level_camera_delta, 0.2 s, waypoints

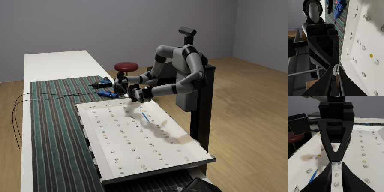R -109 623 1770, 51 6 -86, -86 0 -51, 14. L -95 619 1749, -49 31 82, 16 95 -26, 9. Camera 812, 0 34 94, 100 0 0

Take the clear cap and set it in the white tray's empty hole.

R500500500500500500494 L499500501501500500501
